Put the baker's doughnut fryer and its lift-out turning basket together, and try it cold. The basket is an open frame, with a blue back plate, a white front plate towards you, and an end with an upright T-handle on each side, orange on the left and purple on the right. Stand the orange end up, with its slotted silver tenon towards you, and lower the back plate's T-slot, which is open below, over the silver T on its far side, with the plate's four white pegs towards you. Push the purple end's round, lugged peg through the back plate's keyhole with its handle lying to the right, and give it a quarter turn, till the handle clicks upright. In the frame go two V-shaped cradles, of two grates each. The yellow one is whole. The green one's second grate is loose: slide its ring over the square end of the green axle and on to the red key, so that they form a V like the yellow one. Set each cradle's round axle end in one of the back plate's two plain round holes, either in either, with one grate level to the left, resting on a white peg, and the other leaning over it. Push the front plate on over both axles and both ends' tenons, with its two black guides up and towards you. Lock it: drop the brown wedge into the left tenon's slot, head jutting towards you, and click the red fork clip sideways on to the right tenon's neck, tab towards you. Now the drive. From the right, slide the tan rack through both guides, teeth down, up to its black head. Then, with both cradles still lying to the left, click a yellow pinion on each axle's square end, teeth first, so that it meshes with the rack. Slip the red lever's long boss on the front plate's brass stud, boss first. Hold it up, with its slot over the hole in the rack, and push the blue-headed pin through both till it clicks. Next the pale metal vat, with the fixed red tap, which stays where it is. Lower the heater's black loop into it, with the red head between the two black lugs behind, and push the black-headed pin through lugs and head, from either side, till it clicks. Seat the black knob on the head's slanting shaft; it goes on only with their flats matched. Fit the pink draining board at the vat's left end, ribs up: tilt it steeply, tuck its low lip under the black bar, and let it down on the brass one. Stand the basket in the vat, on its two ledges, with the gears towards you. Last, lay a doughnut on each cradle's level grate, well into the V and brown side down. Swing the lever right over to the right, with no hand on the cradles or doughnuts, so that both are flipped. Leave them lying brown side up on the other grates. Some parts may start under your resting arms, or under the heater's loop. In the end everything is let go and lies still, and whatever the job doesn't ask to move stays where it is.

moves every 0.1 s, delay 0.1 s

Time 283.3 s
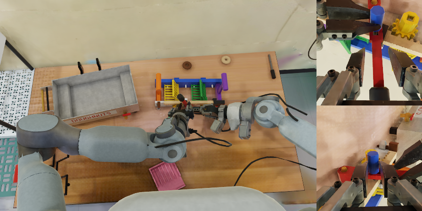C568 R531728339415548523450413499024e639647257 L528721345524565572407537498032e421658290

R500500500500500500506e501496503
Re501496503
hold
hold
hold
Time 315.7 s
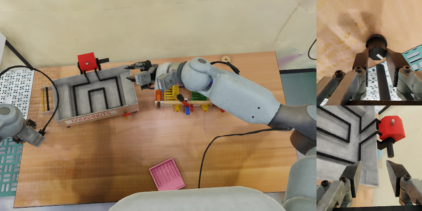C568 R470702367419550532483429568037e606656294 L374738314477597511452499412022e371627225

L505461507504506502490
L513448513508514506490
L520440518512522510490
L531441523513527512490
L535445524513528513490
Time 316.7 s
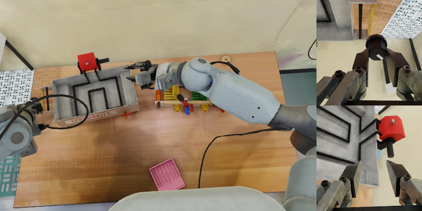C568 R470702367419550532483429568037e606656294 L395692335472572564405491469022e371613214

L551477537510527514490
L554486541509526514490
L552492544508525515490
L547509545505522514490
L541519546503518513490e513558540
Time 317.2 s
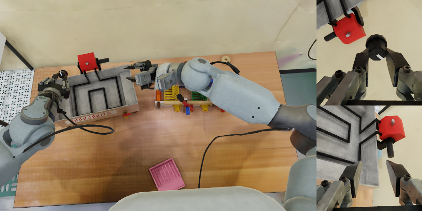C568 R470702367419550532483429568037e606656294 L421684357492554584407465514022e371625225

L530531539499512511490e516553537
L519536532498507508490
L508527522498504506490
L503519513498502504490
L499506507
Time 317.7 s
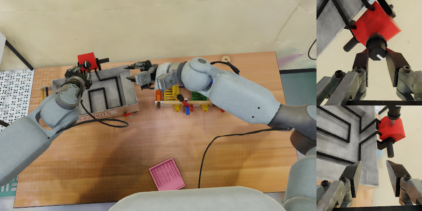C568 R470702367419550532483429568037e606656294 L433698373498555583419451531022e377644240

L500501503e500497504
L500497502
L499497501
L499498501
L499498501
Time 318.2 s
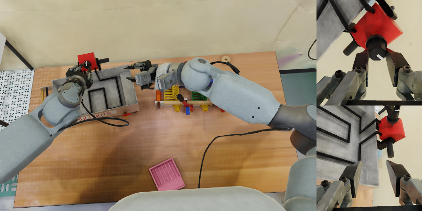C568 R470702367419550532483429568037e606656294 L433699374498555583419450531022e377645242

L500498501
L500498501
L500498501
L500498501
L500498501
L500498501
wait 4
L499500500500499500490
L499499500499498499490
L500500501
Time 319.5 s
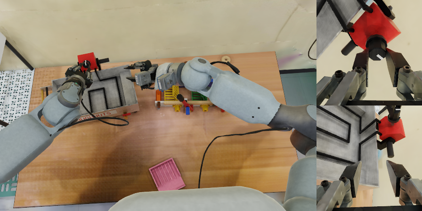C568 R470702367419550532483429568037e606656294 L432699374497556583419450531022e377644242

L500500502
L500502503e499491505
L500502503e498490507
L497503503
L497503503
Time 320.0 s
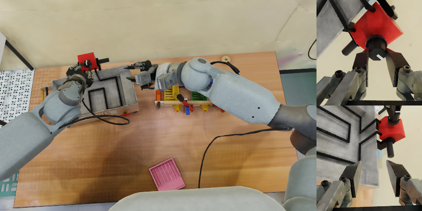C568 R470702367419550532483429568037e606656294 L433699375497556583418451530022e377643244

L498504503
L499505504
L499505504e500494506
L499504503e500492506
L498504503
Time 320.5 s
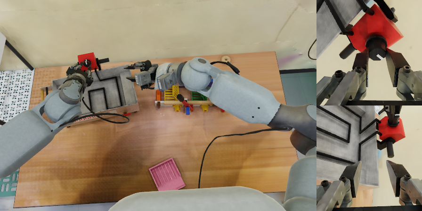C568 R470702367419550532483429568037e606656294 L432701377497556583418451530022e378642246

L499504503
L499503502
L499502500
L499502500
L499502500
L499502500
L499502500
L499502500
L499502500
L499502500
L499502500
L499502500
L499502500
L499502500
L500501500
L500500500
L500500500500500500523
L500500500500500500523
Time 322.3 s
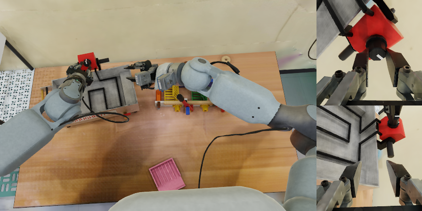C568 R470702367419550532483429568037e606656294 L432702378497556583418451530023e377641247

L500500500500500500519
L500500500500500500506e499495502
Le499495502
hold
hold
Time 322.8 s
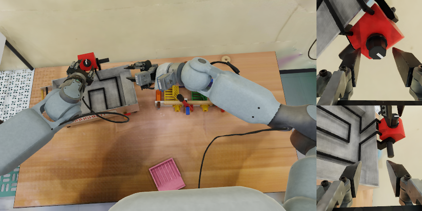C568 R470702367419550532483429568037e606656294 L432701378497556583418451530043e377640247

hold
L499497494
L499493489
L502487480
L504482473
L514486465499502496482
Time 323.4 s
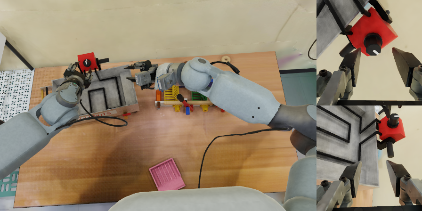C568 R470702367419550532483429568037e606656294 L431698372496556583418451529043e375637243

L524491460497503493482
L535498453494501487487
L543499450493500482500
L548503449490497478500
L548506451488494476500
